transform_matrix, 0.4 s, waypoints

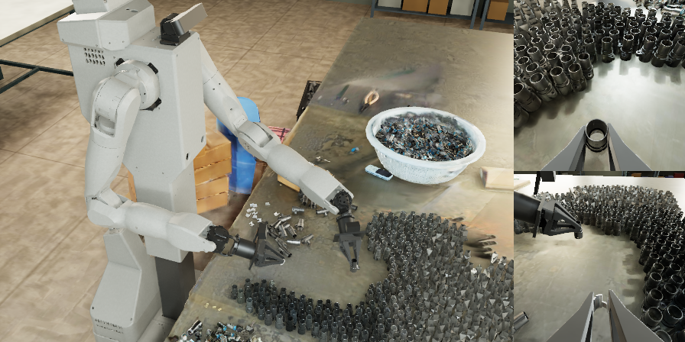R 530 -231 105, 92 24 -30, 24 -97 -1, 15. L 743 -110 57, 41 -78 -48, -90 -43 -6, 20. Camera 899 -1446 1310, -29 77 -56, 94 35 0
right matrix: 0.292 0.245 0.924 0.530 0.060 -0.969 0.238 -0.231 0.954 -0.014 -0.298 0.105; gripper: 0.015
left matrix: 0.164 -0.899 0.406 0.743 -0.453 -0.434 -0.779 -0.110 0.876 -0.056 -0.478 0.057; gripper: 0.020

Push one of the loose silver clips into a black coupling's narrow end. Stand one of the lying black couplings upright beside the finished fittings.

right matrix: 0.283 0.220 0.934 0.555 0.056 -0.976 0.212 -0.225 0.957 -0.008 -0.289 0.106; gripper: 0.011
left matrix: 0.186 -0.879 0.439 0.747 -0.351 -0.477 -0.805 -0.141 0.917 -0.004 -0.398 0.037; gripper: 0.016
